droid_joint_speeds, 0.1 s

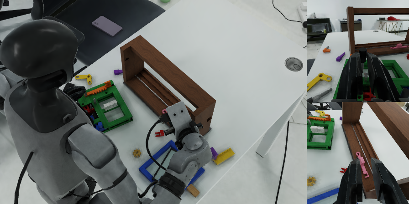R joints -6 -48 -8 -18 22 17 61, 267 -141 150, 43 78 -46, 90 -39 19, 16. L joints 12 62 -60 -4 3 -60 61, 159 140 106, 96 -28 9, -28 -96 -1, 10. Camera -168 -475 1054, 40 38 -84, 69 -72 0

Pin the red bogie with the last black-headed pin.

[0.00, 0.00, 0.00, 0.00, 0.00, 0.00, 0.00, 0.80, 0.03, -0.03, -0.02, 0.07, -0.03, -0.06, 0.04, 1.00]
